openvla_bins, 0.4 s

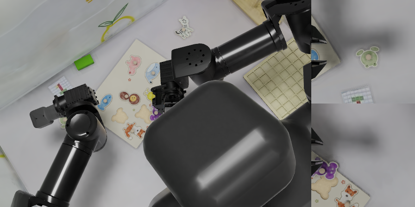R 40 17 1180, 1 36 93, -100 4 -1, 25. L -207 23 1184, 0 15 99, -37 -92 14, 27. Camera 1236, 0 -16 -99

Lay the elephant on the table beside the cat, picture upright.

115 133 127 126 123 99 67 128 128 128 128 128 128 67
